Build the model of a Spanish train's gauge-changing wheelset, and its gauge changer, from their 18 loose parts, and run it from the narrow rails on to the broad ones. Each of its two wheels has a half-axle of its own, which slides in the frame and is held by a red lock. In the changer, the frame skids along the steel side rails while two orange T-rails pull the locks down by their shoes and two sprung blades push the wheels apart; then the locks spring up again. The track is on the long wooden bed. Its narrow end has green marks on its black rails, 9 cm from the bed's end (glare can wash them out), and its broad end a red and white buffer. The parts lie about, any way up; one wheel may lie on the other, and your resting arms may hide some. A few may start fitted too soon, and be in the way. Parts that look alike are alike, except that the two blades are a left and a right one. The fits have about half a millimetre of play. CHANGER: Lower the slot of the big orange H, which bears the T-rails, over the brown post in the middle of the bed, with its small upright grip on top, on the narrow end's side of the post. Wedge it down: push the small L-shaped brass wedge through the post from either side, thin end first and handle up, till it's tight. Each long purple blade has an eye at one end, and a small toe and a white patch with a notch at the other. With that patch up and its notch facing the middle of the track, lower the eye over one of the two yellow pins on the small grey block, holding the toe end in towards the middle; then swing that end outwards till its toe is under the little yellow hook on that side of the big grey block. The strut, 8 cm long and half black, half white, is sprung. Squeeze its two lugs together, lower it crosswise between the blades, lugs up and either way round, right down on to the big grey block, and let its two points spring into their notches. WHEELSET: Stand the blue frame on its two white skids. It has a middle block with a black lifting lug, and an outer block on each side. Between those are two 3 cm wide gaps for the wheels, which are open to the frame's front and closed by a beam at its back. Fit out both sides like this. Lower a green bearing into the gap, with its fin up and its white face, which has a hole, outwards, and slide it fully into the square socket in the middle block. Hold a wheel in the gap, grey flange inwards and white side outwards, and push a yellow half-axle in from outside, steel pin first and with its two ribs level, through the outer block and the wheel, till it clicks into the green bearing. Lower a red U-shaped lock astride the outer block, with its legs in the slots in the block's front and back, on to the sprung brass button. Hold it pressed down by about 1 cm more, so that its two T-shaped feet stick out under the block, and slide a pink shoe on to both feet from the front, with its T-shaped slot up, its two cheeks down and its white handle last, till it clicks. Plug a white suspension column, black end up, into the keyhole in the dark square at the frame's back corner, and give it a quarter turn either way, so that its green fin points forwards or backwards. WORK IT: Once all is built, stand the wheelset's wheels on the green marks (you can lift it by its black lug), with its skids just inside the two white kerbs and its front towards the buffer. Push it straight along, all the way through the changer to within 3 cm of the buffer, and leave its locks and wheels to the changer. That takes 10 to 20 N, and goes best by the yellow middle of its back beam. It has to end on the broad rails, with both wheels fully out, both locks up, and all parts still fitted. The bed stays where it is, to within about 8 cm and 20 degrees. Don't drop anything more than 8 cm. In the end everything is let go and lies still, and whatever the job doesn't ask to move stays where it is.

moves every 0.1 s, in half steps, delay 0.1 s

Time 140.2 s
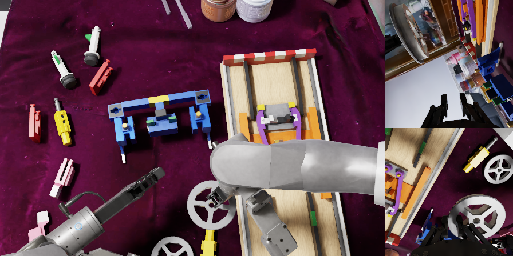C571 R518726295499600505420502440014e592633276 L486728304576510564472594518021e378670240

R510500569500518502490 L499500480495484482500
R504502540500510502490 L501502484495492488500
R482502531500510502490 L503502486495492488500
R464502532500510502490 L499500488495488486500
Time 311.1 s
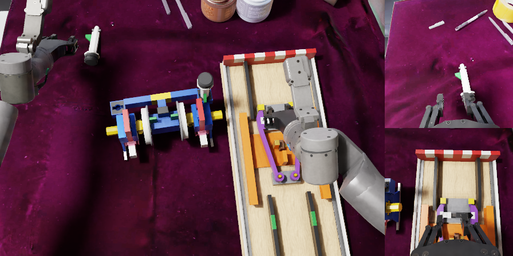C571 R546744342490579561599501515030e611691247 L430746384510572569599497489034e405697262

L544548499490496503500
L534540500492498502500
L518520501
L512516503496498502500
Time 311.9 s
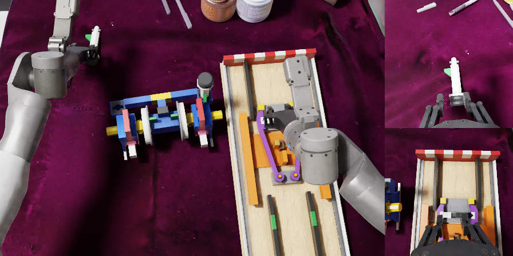C571 R546744342490579561599501515030e611691247 L438758385505578563600499493034e415699268

L506512504498500502500
L508512503
L510510503
L506508504498498500500
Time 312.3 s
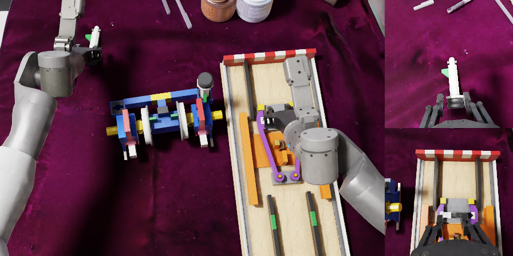C571 R546744342490579561599501515030e611691247 L440760386504578562600500493034e417699269

L502504502
hold
hold
hold
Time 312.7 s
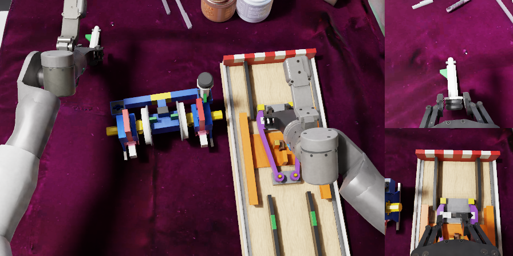C571 R546744342490579561599501515030e611691247 L440761386504579561600500494034e418699270

L501514512
L503524520
L503524518
L501520516
L501516514
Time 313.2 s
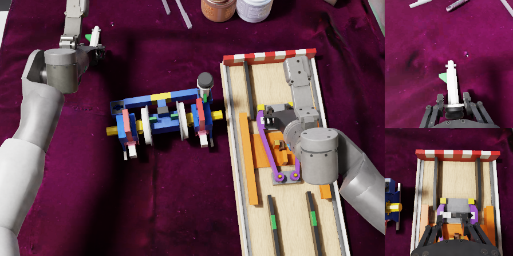C571 R546744342490579561599501515030e611691247 L441765389504579561600500494034e422697273

L501512510
L501510510
L501510510
L503510510
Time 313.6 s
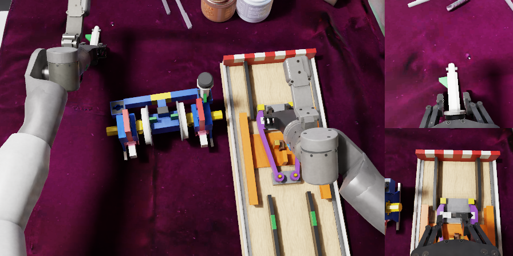C571 R546744342490579561599501515030e611691247 L441768391504579561600500494034e425696275

L500510508
L500506504
hold
hold
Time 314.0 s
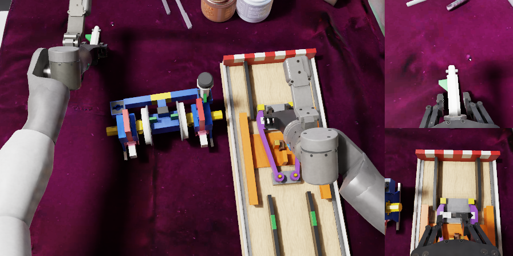C571 R546744342490579561599501515030e611691247 L441769393504579561600500494034e427695277

hold
L500500502500502500466
L500500502500502500466
L500500500500500500479
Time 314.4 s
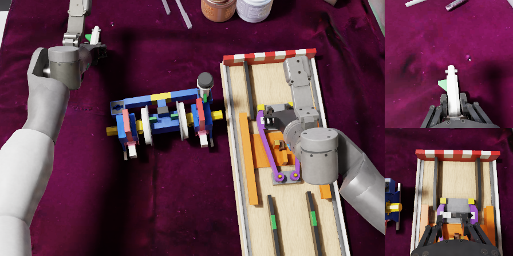C571 R546744342490579561599501515030e611691247 L441769393504579561600500494020e427695277

L502500500500500500484
L500500500500500500484
L502498500500500500484
L502476500500504504490
L502454500500506506490
L502454496501516514490
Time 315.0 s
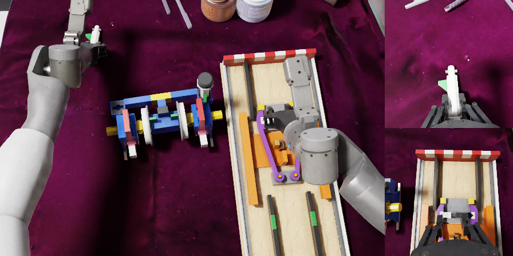C571 R546744342490579561599501515030e611691247 L441767392504580561600502492018e426694277

L505466492499526522490
L507476486500530526490
L509478483500530526490
L509480479500530526490
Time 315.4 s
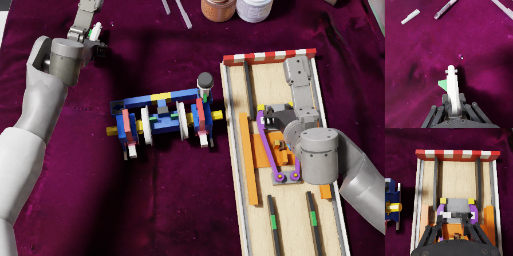C571 R546744342490579561599501515030e611691247 L442761390502580560595517475018e420692276

L509480479500530526490
L509480479500530526490
L509480479500530526490
L509482479500530526490
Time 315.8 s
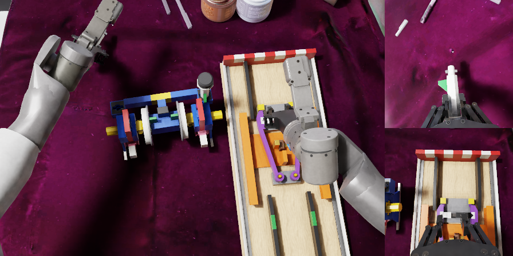C571 R546744342490579561599501515030e611691247 L444757387500581559585532457018e415689275

L509484477498530526490
L511484477498530526490
L509482479500530526490
L509482477500528526490
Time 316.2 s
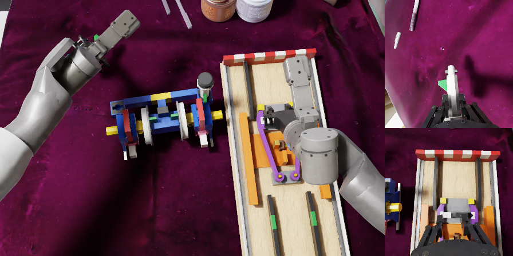C571 R546744342490579561599501515030e611691247 L446754382497581559563547439018e410683276

L509484477500528526490
L511484477500530526490
L509484477500530526490
L511484477500530526490
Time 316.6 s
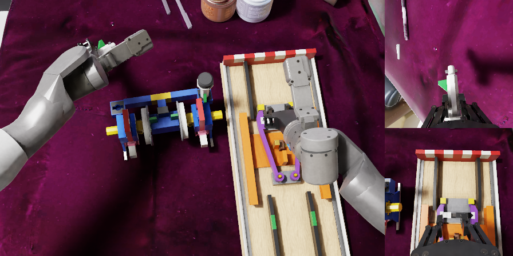C571 R546744342490579561599501515030e611691247 L448751377494580559539556427018e407677276

L511484477500530526490
L511484477498530526490
L509484477498530526490
L511482477500530526490
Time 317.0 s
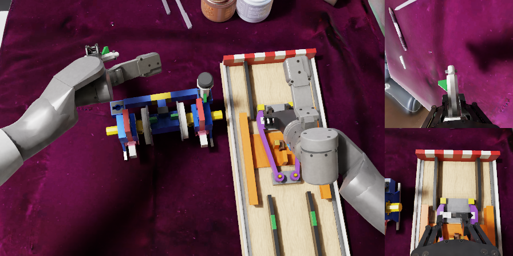C571 R546744342490579561599501515030e611691247 L450748372491580560512560421018e405670277

L509484477500530526490
L511486477500530526490
L509484477500528526490
L510484475498530526490
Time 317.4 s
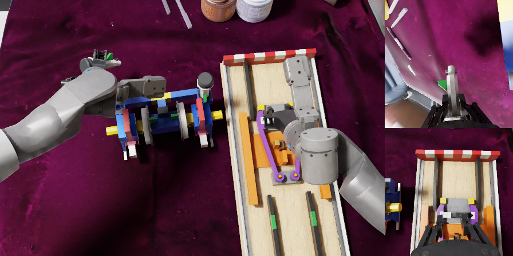C571 R546744342490579561599501515030e611691247 L451745368489578562483560422018e405662278

L511484477498530526490
L511486477500530526490
L510486475500530526490
L510486473498530526490
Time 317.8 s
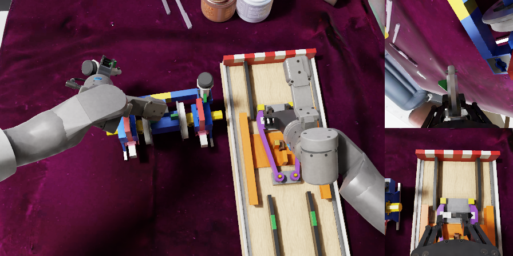C571 R546744342490579561599501515030e611691247 L453742363488576563456553428018e405654279

L512484475498530526490
L513486477500528526490
L511486477500530526490
L510488475498530524490e500478496
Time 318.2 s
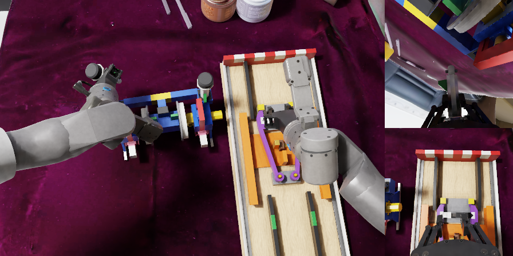C571 R546744342490579561599501515030e611691247 L455740359487574566432542439018e407647280

L508486475498528526490e498484496
L510488473498528524490
L512488473499530524490
L510488473500530526490
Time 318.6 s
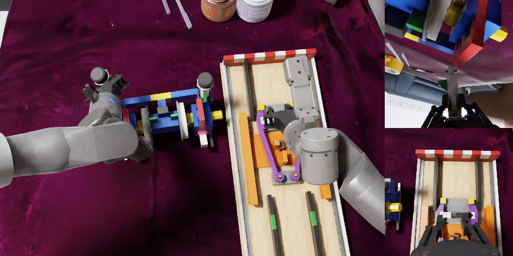C571 R546744342490579561599501515030e611691247 L457737354487573568415527455018e407643279

L510490473498530526490e494494494
L510490475498528526490e488504493
L510496473497524522490
L511498481499518514490
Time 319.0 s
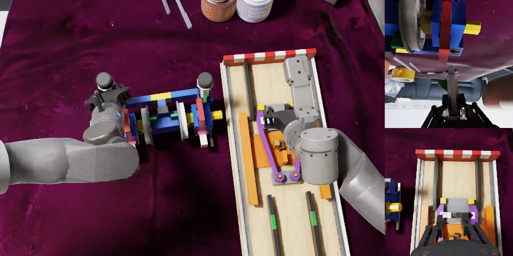C571 R546744342490579561599501515030e611691247 L459735349488571570404508474018e407641278

L505506490500510506490e488518497
L502512494500506504490e484532497
L501520492496502502490
L504516494498504502490
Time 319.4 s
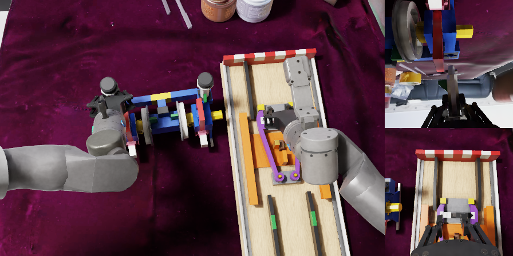C571 R546744342490579561599501515030e611691247 L460736347489570570402503482018e406643278

L502514498500504504490
L502516496498504504490e492526500
L502510496e490524497
L500506496
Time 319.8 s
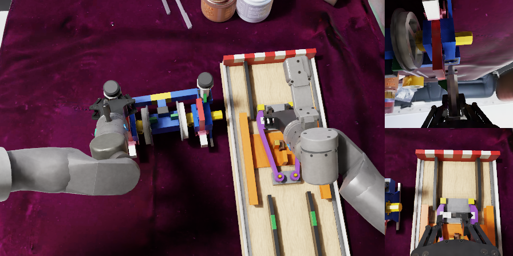C571 R546744342490579561599501515030e611691247 L460739346489570570401500485018e406645278

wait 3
L498502500
L498504502
L498510502
L498514500e494522498
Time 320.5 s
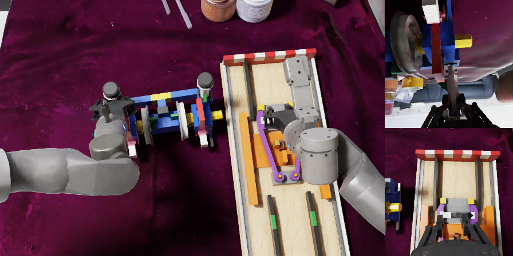C571 R546744342490579561599501515030e611691247 L460739346489571570401500485018e405647278

L500512500e492524497
L500514498
L500514500
L500514500
